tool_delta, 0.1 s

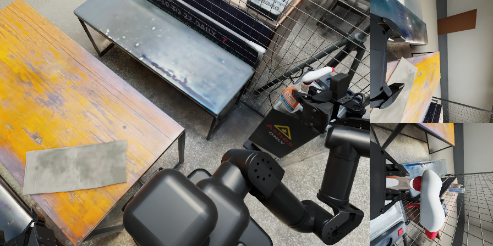R 436 770 435, -39 51 77, 89 0 46, 35. L -547 806 -8, -56 25 79, 81 0 58, 105. Camera 954, 0 93 37, 100 0 0

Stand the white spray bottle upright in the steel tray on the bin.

R498504495498500501465
